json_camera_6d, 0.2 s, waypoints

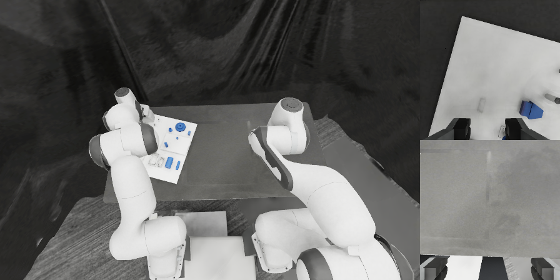R 257 16 986, 0 46 89, 100 -5 3, 78. L -411 -95 1347, 1 47 88, 100 -1 -1, 31. Camera 1197, -1 -47 -88
{"right": {"position": [0.257, 0.016, 0.986], "rotation": [-0.060, -0.888, 0.455, 0.998, -0.052, 0.030], "gripper": 0.078}, "left": {"position": [-0.411, -0.095, 1.347], "rotation": [-0.004, -0.885, 0.466, 1.000, -0.010, -0.011], "gripper": 0.031}}

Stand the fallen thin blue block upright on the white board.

{"right": {"position": [0.257, 0.016, 0.986], "rotation": [-0.059, -0.888, 0.455, 0.998, -0.052, 0.030], "gripper": 0.078}, "left": {"position": [-0.393, -0.094, 1.345], "rotation": [-0.384, -0.815, 0.434, 0.923, -0.342, 0.174], "gripper": 0.032}}
